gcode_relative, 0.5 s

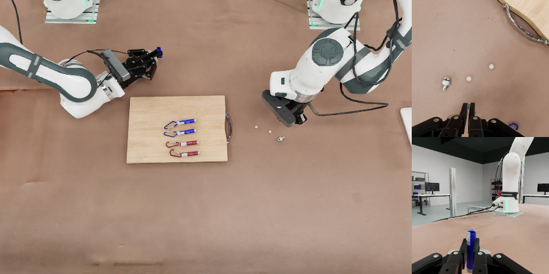R 256 -146 88, -63 77 0, 77 63 -1, 13. L 480 271 71, 4 -8 -100, -78 -63 2, 7. Camera 872 23 1030, -32 0 -95, -1 100 0

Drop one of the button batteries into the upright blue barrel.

T1 G91 G1 X0.0 Y0.0 Z0.0 A0.0 B0.0 C0.0 S0.2
T2 G91 G1 X-27.2 Y-50.4 Z11.2 A0.4 B0.4 C0.0 S0.4
